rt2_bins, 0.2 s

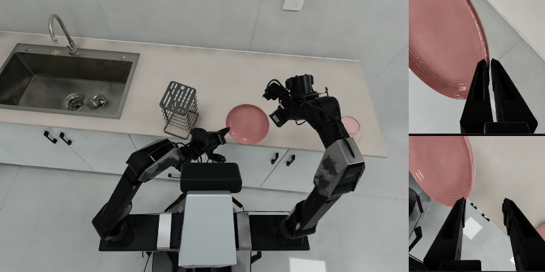R 351 -248 276, 53 16 -83, 62 -75 25, 35. L 365 -93 129, 64 -74 -20, 41 56 -72, 4. Camera -134 22 988, 48 -2 -88, -1 -100 2

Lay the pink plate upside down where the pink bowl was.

0 129 133 130 127 130 132 163 128 128 129 128 123 126 255
